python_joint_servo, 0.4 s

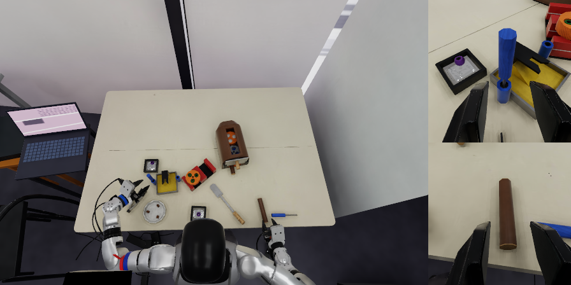R joints 66 -74 8 -22 49 -43 -8, 133 -258 55, 88 15 -44, 16 -99 0, 36. L joints 1 67 12 14 -47 9 -57, 287 287 102, 71 -56 -43, -61 -79 1, 37. Camera 29 -30 1069, 43 1 -90, 0 -100 0
right.servo_j([1.147, -1.287, 0.133, -0.386, 0.854, -0.744, -0.135])
right.gripper.move(0.036)
left.servo_j([0.022, 1.167, 0.214, 0.238, -0.815, 0.164, -0.999])
left.gripper.move(0.037)

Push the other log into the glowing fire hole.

right.servo_j([1.141, -1.282, 0.145, -0.378, 0.848, -0.739, -0.134])
right.gripper.move(0.038)
left.gripper.move(0.036)
